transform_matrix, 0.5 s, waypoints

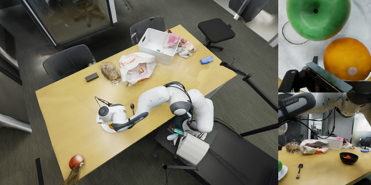R 529 450 25, 0 0 -100, -100 8 0, 87. Camera 175 538 1194, 28 -35 -89, -78 -63 0
matrix: -0.084 -0.996 -0.002 0.529 -0.996 0.084 0.002 0.450 -0.002 0.002 -1.000 0.025; gripper: 0.087

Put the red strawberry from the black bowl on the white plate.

matrix: -0.198 -0.980 0.001 0.518 -0.980 0.198 0.002 0.420 -0.002 -0.001 -1.000 0.094; gripper: 0.057
